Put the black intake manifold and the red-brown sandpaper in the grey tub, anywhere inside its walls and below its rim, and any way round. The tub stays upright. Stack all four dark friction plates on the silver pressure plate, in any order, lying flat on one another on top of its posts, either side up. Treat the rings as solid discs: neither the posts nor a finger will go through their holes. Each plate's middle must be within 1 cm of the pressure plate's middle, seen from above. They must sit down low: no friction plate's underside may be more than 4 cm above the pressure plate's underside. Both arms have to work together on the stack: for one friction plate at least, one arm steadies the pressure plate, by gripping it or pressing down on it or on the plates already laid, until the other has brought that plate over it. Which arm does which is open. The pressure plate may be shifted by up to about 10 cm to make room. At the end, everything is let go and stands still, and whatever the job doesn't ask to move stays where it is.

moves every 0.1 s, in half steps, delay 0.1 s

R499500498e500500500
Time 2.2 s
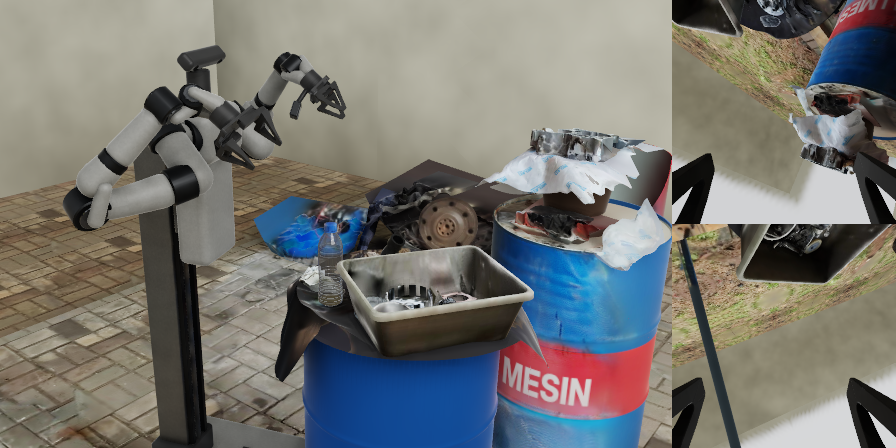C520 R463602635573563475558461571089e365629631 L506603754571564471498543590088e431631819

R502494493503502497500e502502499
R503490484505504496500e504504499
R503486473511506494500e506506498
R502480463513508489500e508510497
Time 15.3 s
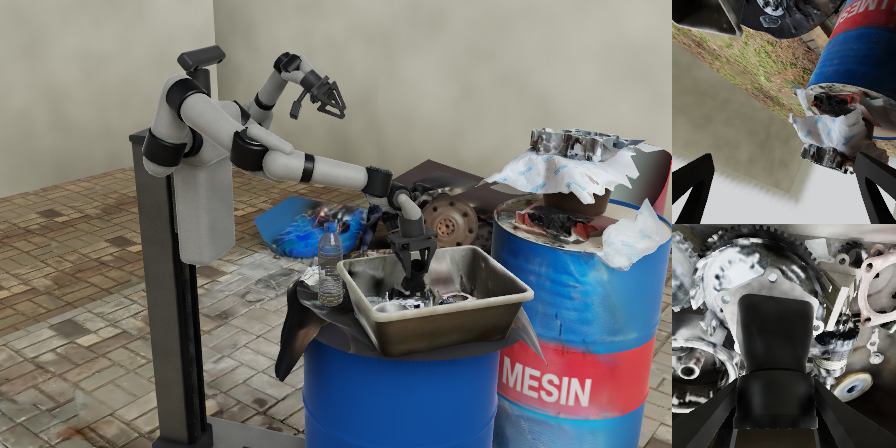C520 R547679647513599496593489536042e454600642 L506603754571564471498543590088e431631819

R498530505
R501520504
R501512502
R499508503
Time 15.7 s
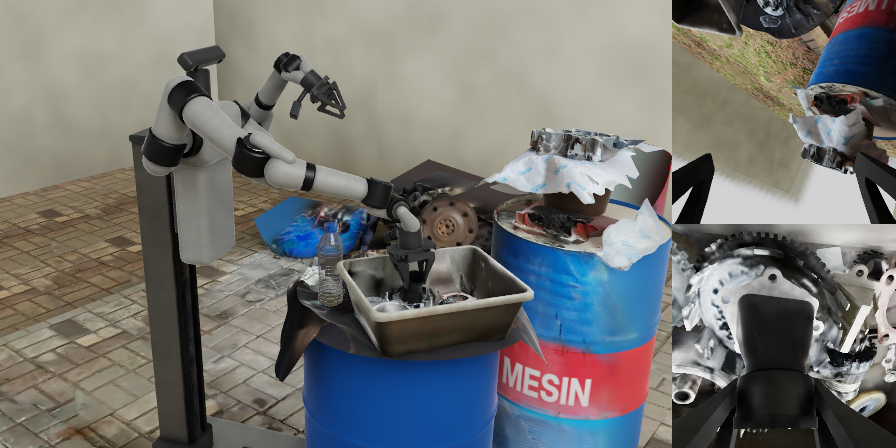C520 R547684647512599497593490536042e455603643 L506603754571564471498543590088e431631819

R499504503
hold
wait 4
R500500500500500500540
R500496500500500500540
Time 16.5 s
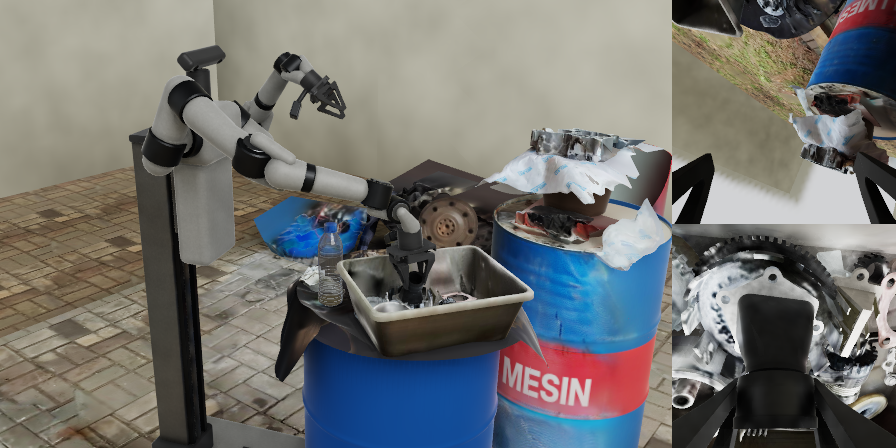C520 R546684648512599497593490536046e455603643 L506603754571564471498543590088e431631819

R499468498500500500540
R499442498500500500522
R492410503498500501507
R484400504
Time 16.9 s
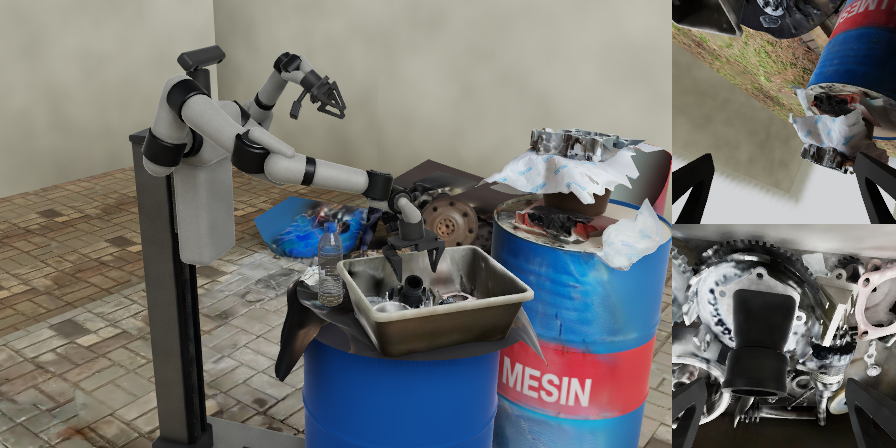C520 R548673650514599499592487537088e453598641 L506603754571564471498543590088e431631819

R474422518511528502500
R466454529528554501500
R451484541537564502500
R446496545539568501500
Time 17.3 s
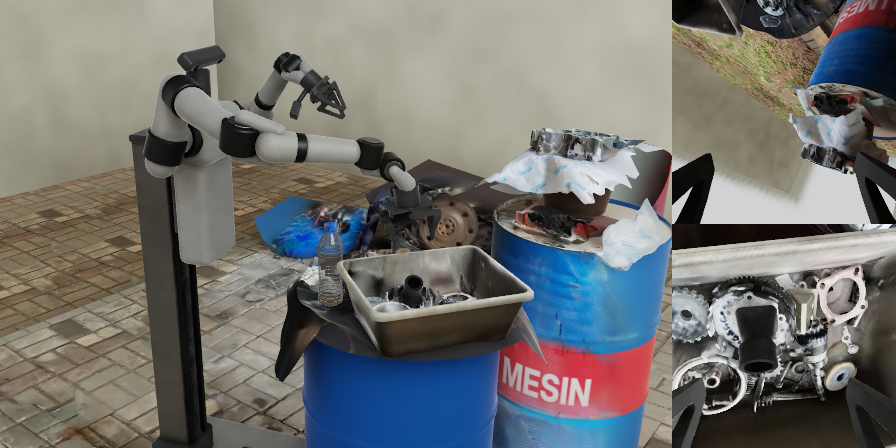C520 R543659658518598511598482504088e447591636 L506603754571564471498543590088e431631819

R449498552539568501500
R451502558540568500500
R441510583534544505500
R434512600525520506500
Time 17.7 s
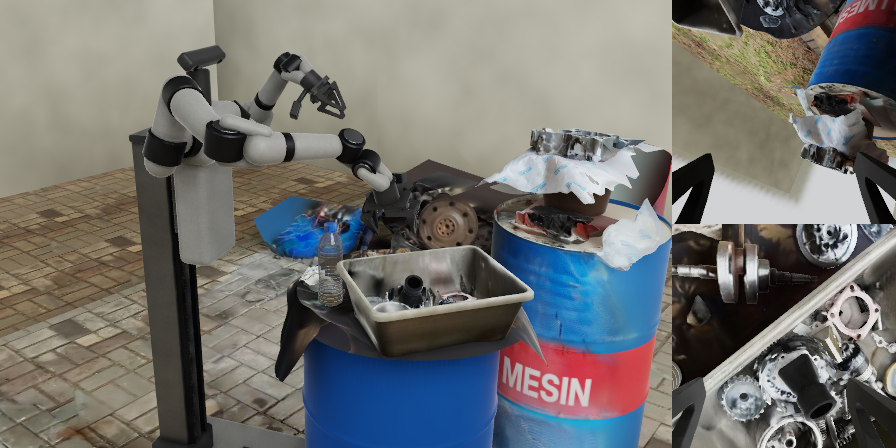C520 R534658672527592528590487458088e442594630 L506603754571564471498543590088e431631819

R434516617523510505500
R435520621521508505500
R434536617521506505500
R433546622525504504500
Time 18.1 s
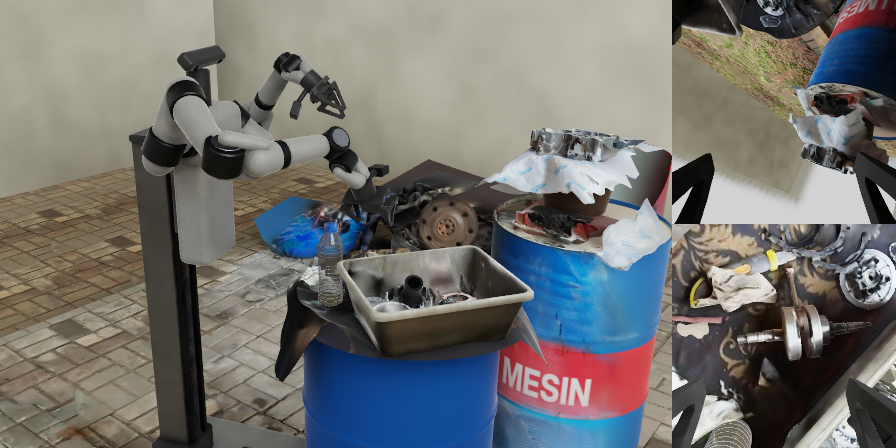C520 R522661696529587540586494450088e441604629 L506603754571564471498543590088e431631819

R437572595518502504500
R442588570510500503500
R447602549505498502500
R452604543507496502500
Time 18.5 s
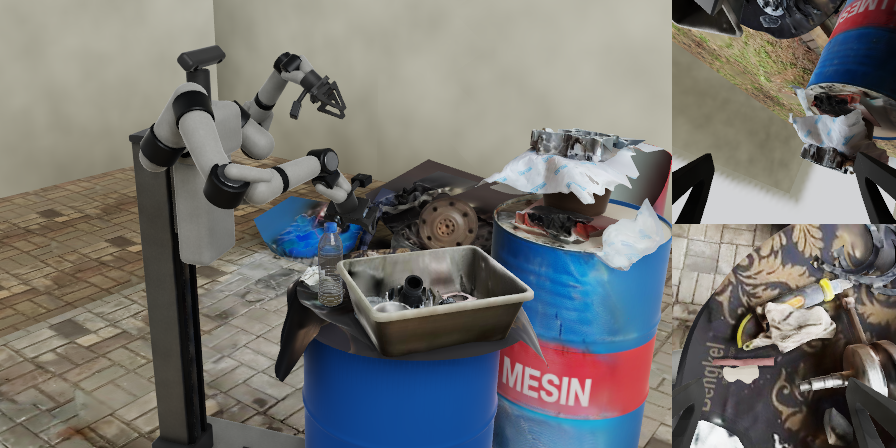C520 R512676711529583547586499448088e441619631 L506603754571564471498543590088e431631819

R465580527
R476560515503500501500
R487528511
R491510505
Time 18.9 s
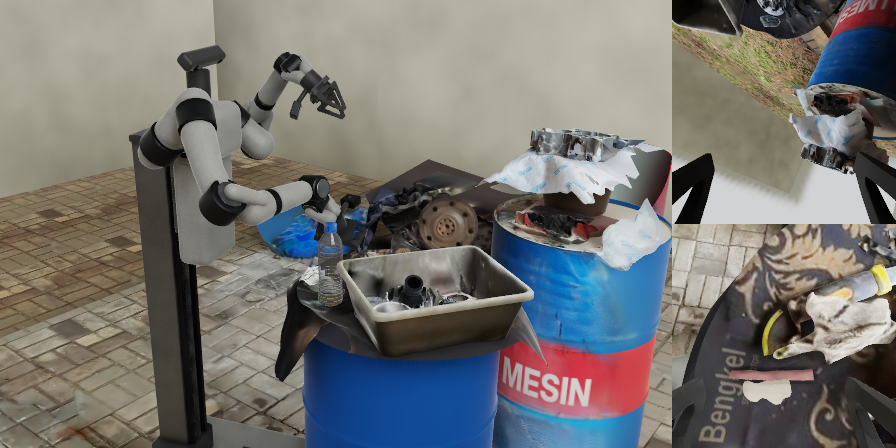C520 R508688715530581550586501448088e439627632 L506603754571564471498543590088e431631819

R492506503
R492506503
R492506503
R492506503
R492506503
R494504502
hold
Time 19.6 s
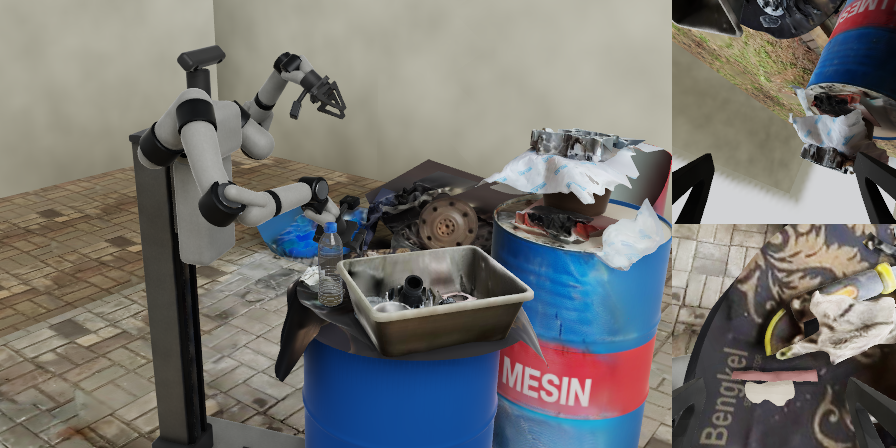C520 R507688715529582550586501449088e438627632 L506603754571564471498543590088e431631819

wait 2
R499522496
R498546494
R494556494
R492550501
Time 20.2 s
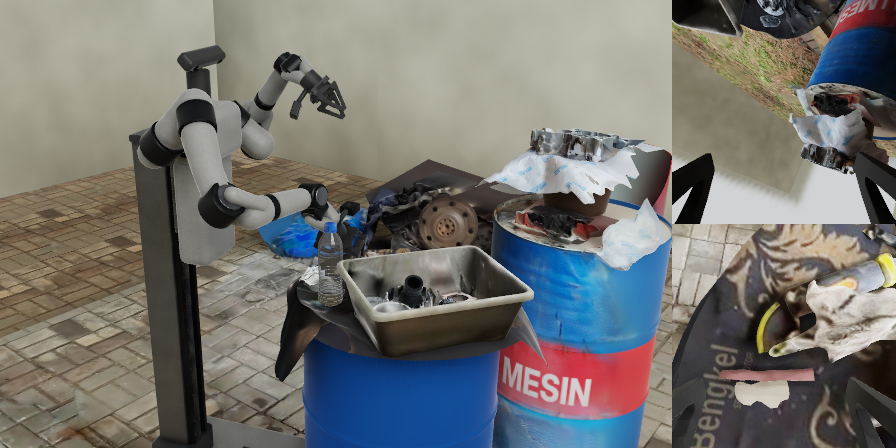C520 R508695713531582548585499448088e438629633 L506603754571564471498543590088e431631819

R498534511
R502526516
R500522519
R500520519
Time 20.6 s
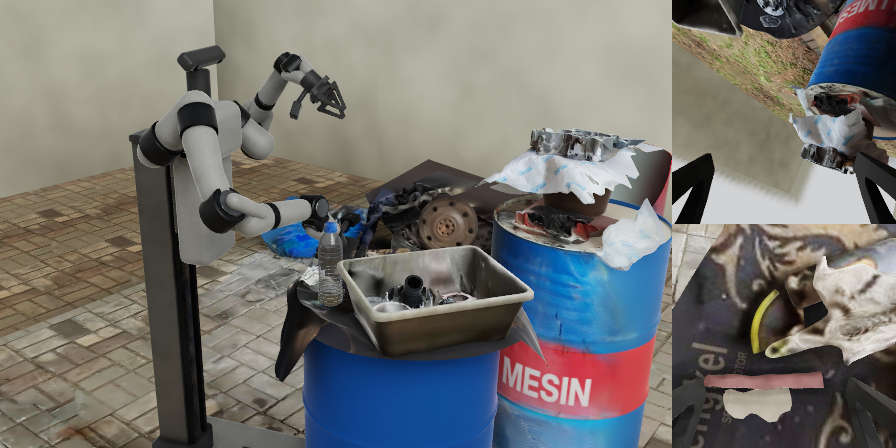C520 R509701715531582549585499448088e438632635 L506603754571564471498543590088e431631819

R498514511
R496506508
R495502504
R494502502
